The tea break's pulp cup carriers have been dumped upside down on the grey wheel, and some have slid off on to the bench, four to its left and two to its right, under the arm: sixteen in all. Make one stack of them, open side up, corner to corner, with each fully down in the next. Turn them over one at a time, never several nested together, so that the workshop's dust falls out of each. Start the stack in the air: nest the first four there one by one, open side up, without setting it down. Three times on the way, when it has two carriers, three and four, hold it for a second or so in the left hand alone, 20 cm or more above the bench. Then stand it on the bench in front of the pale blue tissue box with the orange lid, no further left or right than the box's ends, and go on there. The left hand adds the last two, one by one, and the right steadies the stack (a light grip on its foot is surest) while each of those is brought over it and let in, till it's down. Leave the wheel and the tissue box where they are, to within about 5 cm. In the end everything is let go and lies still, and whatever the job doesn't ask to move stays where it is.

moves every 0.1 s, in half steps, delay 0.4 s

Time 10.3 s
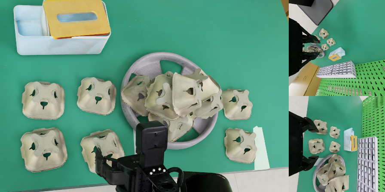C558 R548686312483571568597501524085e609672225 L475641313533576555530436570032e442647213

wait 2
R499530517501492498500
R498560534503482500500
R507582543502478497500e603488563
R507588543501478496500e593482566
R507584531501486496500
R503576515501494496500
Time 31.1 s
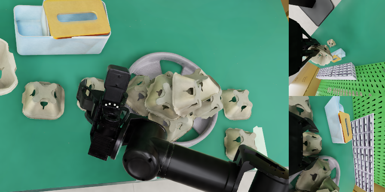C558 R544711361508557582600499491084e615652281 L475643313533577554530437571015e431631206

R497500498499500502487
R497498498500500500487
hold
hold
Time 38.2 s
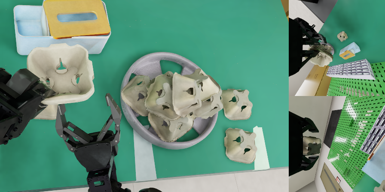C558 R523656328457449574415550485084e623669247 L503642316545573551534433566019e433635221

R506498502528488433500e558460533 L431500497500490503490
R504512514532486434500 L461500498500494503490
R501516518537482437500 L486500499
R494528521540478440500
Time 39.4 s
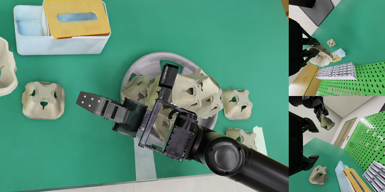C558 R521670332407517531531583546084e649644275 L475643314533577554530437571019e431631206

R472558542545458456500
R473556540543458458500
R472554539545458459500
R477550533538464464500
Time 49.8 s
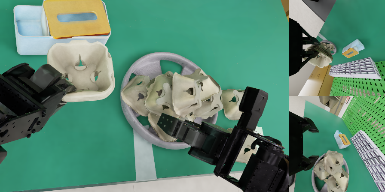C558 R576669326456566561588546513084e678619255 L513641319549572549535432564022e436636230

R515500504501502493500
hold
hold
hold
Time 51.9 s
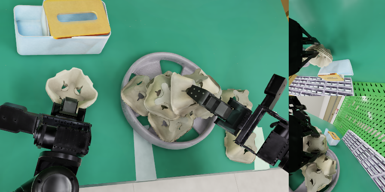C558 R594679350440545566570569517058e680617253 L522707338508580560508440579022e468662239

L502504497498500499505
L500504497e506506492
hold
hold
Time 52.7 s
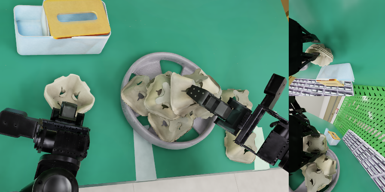C558 R594679350440546566571569517058e680617253 L522712338508580559508440580038e470663237

R528452494 L496454466
R516410500500498513490 L510420485519514492500
R496384502497498523490 L523400506535530482500
R435394512492498542490 L525392527544536476475
R378418519489496560490 L527390544550540476475e447474476
R344460517486494570490 L528394552553540475482e459474493
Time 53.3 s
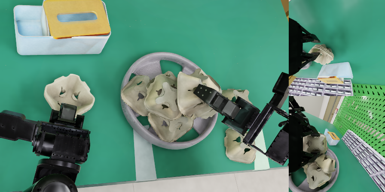C558 R596673349439546565569571515058e681613252 L522706335510579561509439578038e467662235

R346484521486496570490 L522398556554540474495
R364508518485498562490 L520406556550538476500
R381516516488498554490 L519406560549536477500
R435512512494500531490e439570513 L518414555543532481500
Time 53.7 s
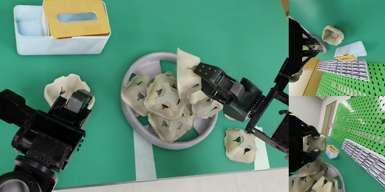C558 R581656351425528561541591509058e679616255 L531684340542551575514415550016e456657231

R478504503497500508490e476528499 L517426549538528484500
R505496507 L511458529522516492500
R503496502 L502488514506504499500
hold
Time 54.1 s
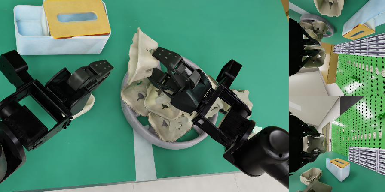C558 R555657354418501557502600501058e664639262 L537664350570513570505401513014e452652237

hold
hold
hold
hold
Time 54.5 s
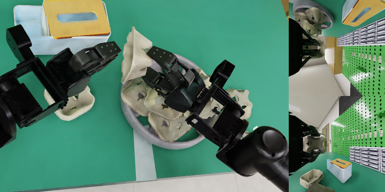C558 R554657354418501558500600499058e661642262 L538657355577500564500400500014e455650245

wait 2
L530500501501500496500
L558500500500500490500
L565502495500500490500
L551506497501500493500
L527504498498500496529
L508504499498500499529
R500500500500500500528 L497504500500500500521
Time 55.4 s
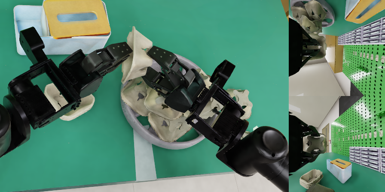C558 R554657354418500558500600500057e661642262 L546656356577496564496400499014e458652247

R500502500500500500528 L497502500500500500517
R530500498504498495521 L475512496503504510517
R558500497507496491507 L453520491508508519517
R564506497520486468500 L451536484519516540517
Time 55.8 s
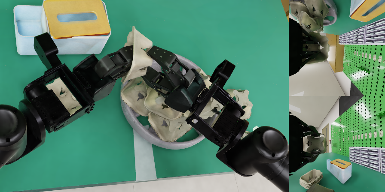C558 R554657354418500558500600500060e662642262 L551657355577494564494400499026e461654248

R549514490534478448500 L470548474528524558517
R539512492541476438500 L479550468532528566517e467458520
R530510491542474437500 L483552469532530566517
R521508489542472437500 L488550467534532567517
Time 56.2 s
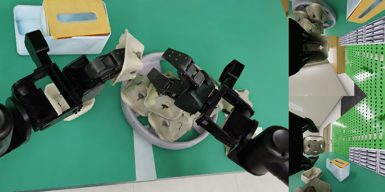C558 R560657353416503555506600505084e666638262 L546660353580500560505400494026e457651248

R517504488544472438500 L490550467534532567517
R514506488543472439500 L493548464534532567517
R513506487543472439500 L493550464532532569517
R513504487544472438500 L493550464531532568517
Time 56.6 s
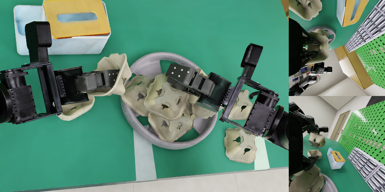C558 R568661350414527543544582537084e671627264 L542673346584528545546417467026e451643251

R510504485544472438500 L496548463532532566516
R510504485542470437500e489490524 L498544468528528558516
R506506482541470438500 L502538468524526550516
R502502484541470441500 L502520481512516527516
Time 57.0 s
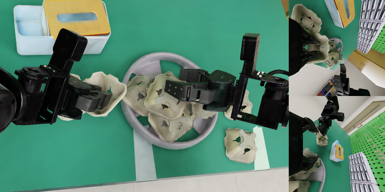C558 R571665347425553539562539568084e672620267 L539685340571559538567459438026e448635256

R505506481541470441500 L505504491502506507516e506506502
R501504483536474447500 L499498502500500500516e502508497
R499506482530476455500 L504498498498500499516
R496502489517486475500 L502500497500500500516
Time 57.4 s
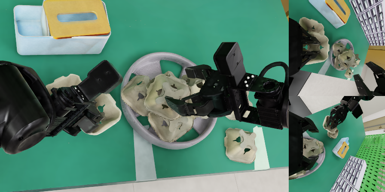C558 R575668345447571545553487584084e670617272 L538694334551576540563498422026e449632260

R495502491503496492500 L501500498500500500516
L500500500500500500516
L500500500500500500516
L499500502500500500516
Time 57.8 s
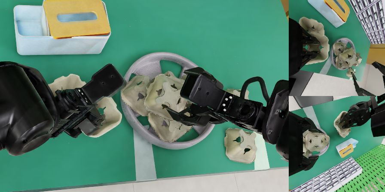C558 R577669342464575556528452583084e666616278 L538694333550577539562500421026e449632260

L499500502500500500516
R503524510 L477504530500500500516
R508550519 L454506558501500498516
R513568516497502500500 L435514579501498498516
R516566512 L431526581500498500516
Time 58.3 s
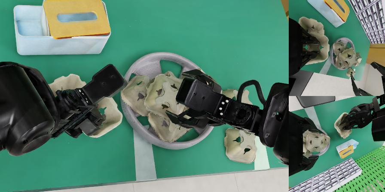C558 R577669342465575556526450583084e665616278 L538693333551577539561500421026e449632260

R513552510496504499500 L454548555500498500516
R509544507 L480564525500498500516
R502524504500502500463 L497564500497500500516
R504512498500500500463 L499554494497500500516
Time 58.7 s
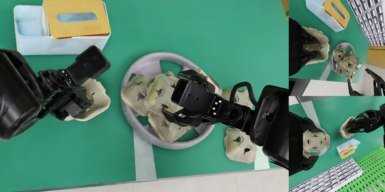C558 R577677346465574557527449582084e665618277 L529696345552576539561499421026e450631261

R501504498498500499472 L502526497500500500487
R502504497498500499490 L502512497499500502487
R501504498498500499490 L503502500500500500489
R501504498500500500490
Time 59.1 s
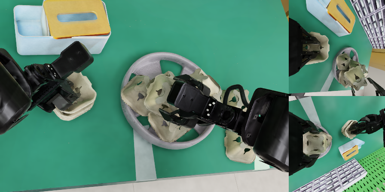C558 R578683347466574557528450582067e665620277 L525706350552576540562499421026e452633263

R501504498
R500500500
hold
hold
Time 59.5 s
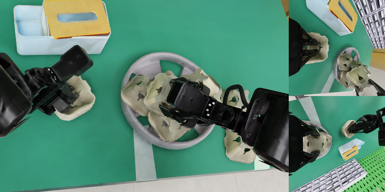C558 R578683347466575557528450582058e665620277 L525709350552576540562499421015e453634263

hold
R496476492 L500478500
R491454485 L500456500
R479424488496504515490 L505426507499496492500
R473408492488510529490 L507412511495494483500
R475422506477520545490 L509416512488486470500
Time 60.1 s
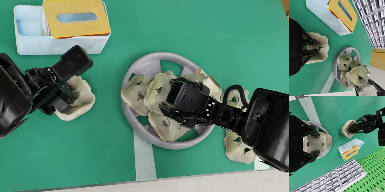C558 R579683347466575557528450582058e665620277 L525708350552576539562499421014e453634263

R475446516468526556490 L514424511481478457500
R483470525463530560490 L513438513477474451500
R483478525461530559490 L511448511477474451500
R484486523460530560490e503538474 L511450511477476451500
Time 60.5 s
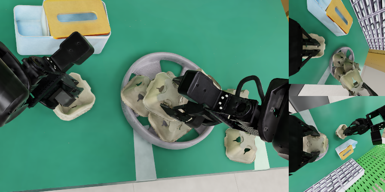C558 R574670342458575550538464585058e666618277 L526696349557573538564489424014e450631262

R483488522460530560490e501544473 L513454510477476451500
R481494518460528560490 L513454510476474450500e510540477
R480496520460528560490 L515456507476476450500e514544476
R481498521459528559490 L515458507476476450500
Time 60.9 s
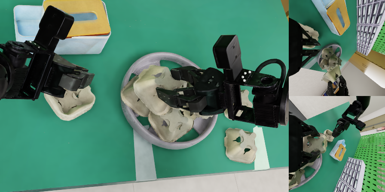C558 R568663345435564541560509580058e668621272 L530683351573556538566454440014e450633260

R481500518459528559490 L514458508476476450500
R481498518460528560490 L515458507476476450500
R479500517459526559490 L515460507476474450500
R479500517460526557490 L516462502477476454500
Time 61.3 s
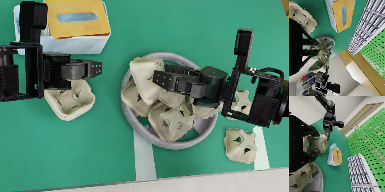C558 R562660348419543539558558557058e667629267 L533673353583535544552424462014e451640255

R479498517463526557490 L517464501479480456500
R483500512465522551490 L513466503481482460500
R486500512470520545490e454560464 L512470501484484465500
R493500509483512525490e469540475 L507482501492492481500
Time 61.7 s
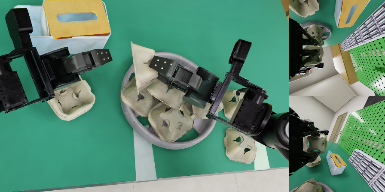C558 R558658352413518546532591526058e663640262 L536664355582514555526405485014e455648249

R499504504494504508490 L504494498498498493500
R506500505 L499494502
R505498504 L500496500
R503498502 L500494500
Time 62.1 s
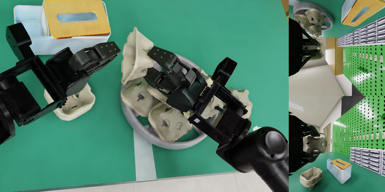C558 R554657354417500556501600501058e656651257 L539658355577501564502400499014e459654244

R503498502 L500494500
L500496500
hold
hold
L530500501500500503500
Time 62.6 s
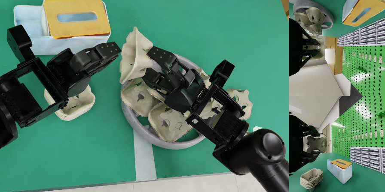C558 R554657354418500557499600500058e655652256 L539657355577500564500400500014e459655243

L560500499499500504500
L569500493499502504500
L555500495
L530500498500502503529
L512500497500502503529
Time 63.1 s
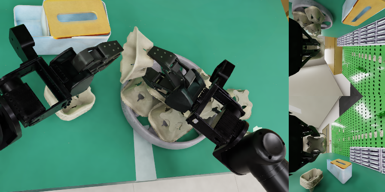C558 R554657354418500557499600500058e655652256 L542657356576501565501400500014e461656244

R500500500500500500528 L502500501500500503520
R500500500500500500528 L500502500499500502514
R530504501501498496522 L478506495504504508514
R560506501501494493507 L456512491509508517514
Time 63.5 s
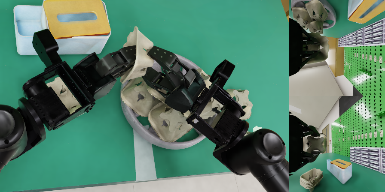C558 R554657354418500557499600500057e655652256 L551657355577502564502400500025e465658245

R573520511505476474500 L454532484518518539514
R566532516509458456500 L467544474526526554514
R564526532514452447500 L478550470532532563514
R553520536515448446500 L483554466532534566514
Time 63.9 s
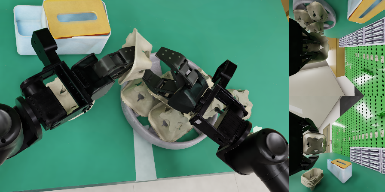C558 R557657354417500555501600500084e657650257 L549658354578504562506400499028e463656245

R541514535514446447500 L488552467532534566514e477462525
R533506536514446450500 L490550467533534564514e483466522
R527504537514446450500 L493548467532534563514
R524506531514444447500 L491550463532534566514
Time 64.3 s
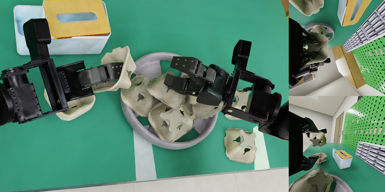C558 R570666354408527528531595511084e659636270 L542668348583526549542413475028e454647249

R526512525515442443500e387396579 L494548462532534563514
R531518525514442440500e382414560 L494550462530534562514
R528516522511450447500 L495546468527530557514
R529520518509458453500 L498538470524526550514
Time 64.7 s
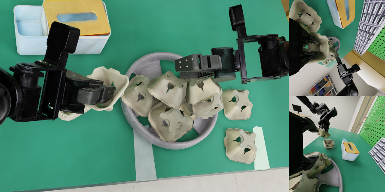C558 R578673358418558497553577535084e644619293 L540680341574554539566449445028e450640254

R515512510505478474500 L501518483513516526514
R505502504503494492500 L505504491502506507514
R505498504 L498500503502500501514
L496500502502500501514
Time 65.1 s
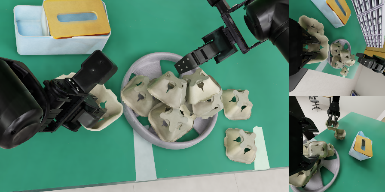C558 R584677362450584477558552562084e625605304 L537690335555574539564493424029e449635258

L497500500500500500514
L498502499500500500514
L499502502500500500514
L499500502500500500514
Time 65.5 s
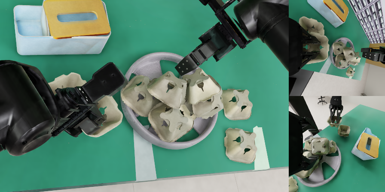C558 R586678363458587475558547567084e620604304 L538692333551577539561500421029e450634259

L499500502500500500514
L500500500500500500514
L500500500500500500514
R503524492505496504490 L477502530500500500514
R507550485508494509490 L454504558498500499514
R509560479503496505493 L435514579500496500514
R503558477 L434522583500498500514
R492546481 L459548552498498499514
R497538485 L480564525500498500514
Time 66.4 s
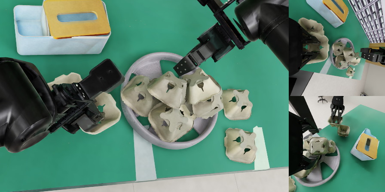C558 R585680363457587478556545570080e622605304 L535692336552576538560499420029e450633260

R501522493499500502472 L498566499497500500514
R501508496499500502472 L501554493497500500514
R504502498500500500480 L504528495498500499484
R504502498500500500487 L502514494497500500484
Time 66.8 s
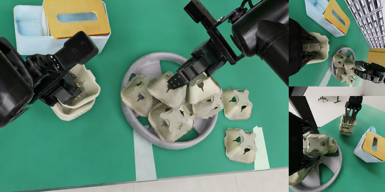C558 R585690360456587478554545571076e627610302 L525698350552576540561499421029e451632262

R502502497500500500487 L504504498498500499487
R501502498500500500487 L504502498
hold
R500500500 L500500500
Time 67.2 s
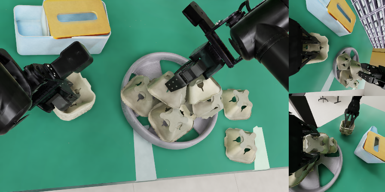C558 R585692359455587478554546571061e627612302 L524706350552576539561499421022e453635262

hold
hold
hold
hold
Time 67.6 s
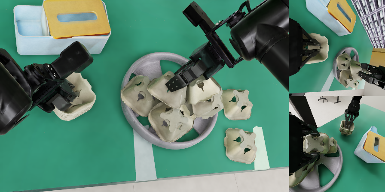C558 R585692359455587478554546571061e627611302 L525706350552576539561498421014e453635262

R493476512 L502466501
R486452522 L502432501
R467422530497512513490 L509400512490490477500
R452406529493526525490 L516392515476480456500
R447416512489542543490 L514406521468472444500
R442432495485552554490 L517422521464470436500
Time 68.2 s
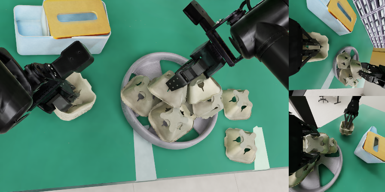C558 R584689360455586477554546570061e626611302 L525703349552577537561497421014e453634262

R457450484481558559490 L520438516461470433500
R458458479481556559490 L518444516459470435500
R458464472479558562490 L519444518459468435500e528548487
R462472470478560564490e579648374 L519446518459468435500e533556480
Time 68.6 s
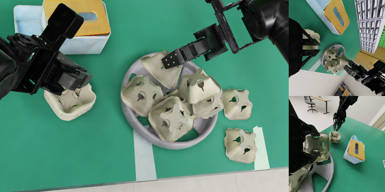C558 R573673363433573485555563555061e628609302 L530683351571562533564461434014e452632263

R466480466475560561490e561642355 L520448513461470433500
R468492460475556554490 L519452512462472435500
R465494460480546548490 L517462511466476443500
R465492460483540545490 L517468508468478450500
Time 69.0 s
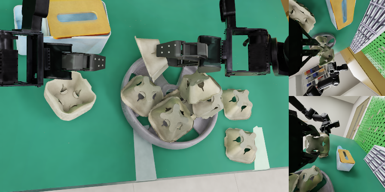C558 R562662361408537510539589526061e645628288 L535669354587533536545418465014e456639261

R480496474490522525490 L509484502483488474500
R491502483497504508490 L504500495495498493500
R503498502
R502496501
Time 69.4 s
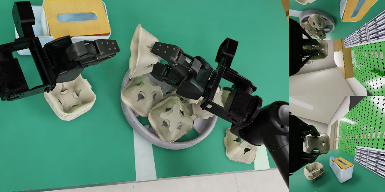C558 R555657356410505544507600503060e651650264 L539658357587503549507400494014e462649256

R502496501
R502496501
hold
hold
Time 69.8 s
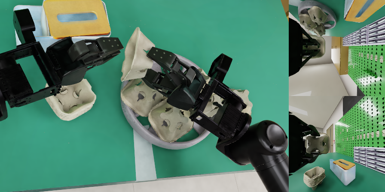C558 R553657354413500549500600500060e650656256 L540657357586500551500400500014e465653253

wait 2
L532500495500498500500
L563502488500496500500
L573502481500498497500
L562504483500498497500
L533504490500498500529
L515504494500500500529
R500500500500500500526 L501504498500500500520
